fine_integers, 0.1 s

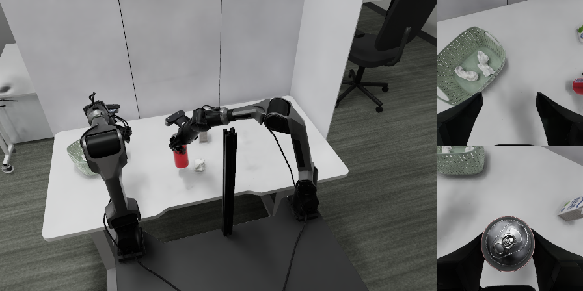R 294 89 157, 48 31 -82, 55 -84 0, 57. L 335 314 191, 41 -11 -90, -26 -97 0, 80. Camera -672 180 1013, 72 -18 -67, -25 -97 0
29421,8852,15721,-27251,-8142,-8665,5709,33527,31356,19106,29847,-3964,6711,8047

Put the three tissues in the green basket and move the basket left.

29554,8786,15935,-27242,-8030,-8761,5074,33524,31357,19087,29848,-3965,6700,8159
